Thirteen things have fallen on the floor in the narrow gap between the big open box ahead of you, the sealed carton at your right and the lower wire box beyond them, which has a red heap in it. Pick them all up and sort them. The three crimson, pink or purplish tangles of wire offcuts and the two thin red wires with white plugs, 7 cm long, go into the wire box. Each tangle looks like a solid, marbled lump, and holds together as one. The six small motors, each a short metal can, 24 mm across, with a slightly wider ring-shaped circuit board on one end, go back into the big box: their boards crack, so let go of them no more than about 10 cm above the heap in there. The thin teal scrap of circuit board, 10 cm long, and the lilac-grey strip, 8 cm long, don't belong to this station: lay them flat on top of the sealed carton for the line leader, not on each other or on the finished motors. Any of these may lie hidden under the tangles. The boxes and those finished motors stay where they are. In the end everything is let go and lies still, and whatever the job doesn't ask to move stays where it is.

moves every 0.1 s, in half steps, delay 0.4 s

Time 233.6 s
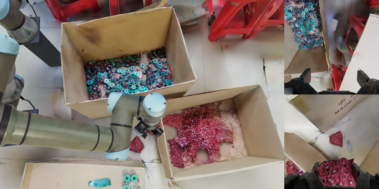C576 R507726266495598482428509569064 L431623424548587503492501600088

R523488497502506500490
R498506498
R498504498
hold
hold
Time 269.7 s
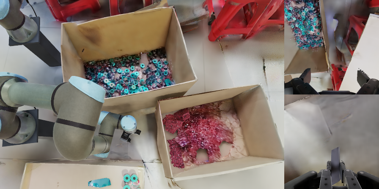C576 R480805269498600495409500542019 L431623424548587503492501600088

R484376484
R477380475
R472382470
R465386461
R461390458
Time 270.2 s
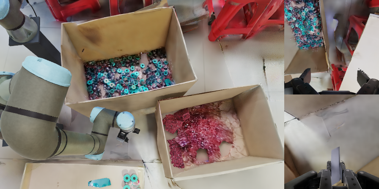C576 R479776269498600495409500542019 L431623424548587503492501600088

R457392449
R453394447
R450396438
R448400436
R445404432
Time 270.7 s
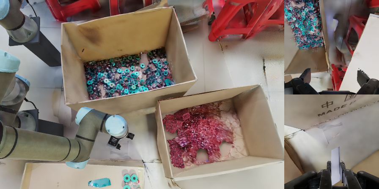C576 R472750261498600495409500542019 L431623424548587503492501600088

R443406431
R441410429
R442412427
R462446452
R485476480
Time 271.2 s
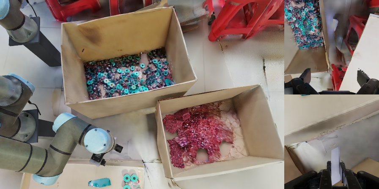C576 R460727246498600495409500542019 L431623424548587503492501600088

hold
hold
hold
hold
R490506484
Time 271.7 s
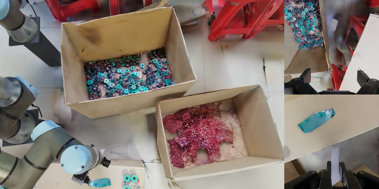C576 R451714235498600495409500542019 L431623424548587503492501600088

R459520446
R418536397
R383546372
R368544376
R375540401
R410526439
R457512474
R489502494
